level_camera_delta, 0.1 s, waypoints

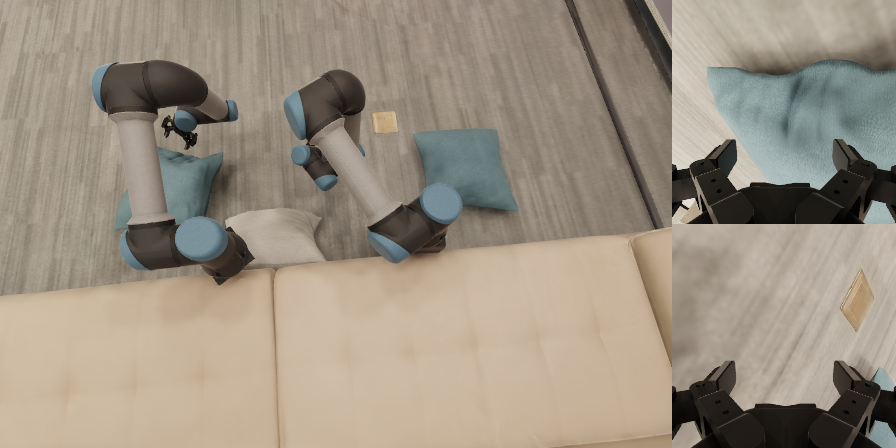R 4 1398 749, 47 79 39, 58 -61 54, 85. L -688 1348 796, -51 81 -30, 82 36 -45, 85. Camera 1534, 0 95 30, 100 0 0

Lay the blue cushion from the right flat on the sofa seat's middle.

R462498491497493506501 L476502497498507490501
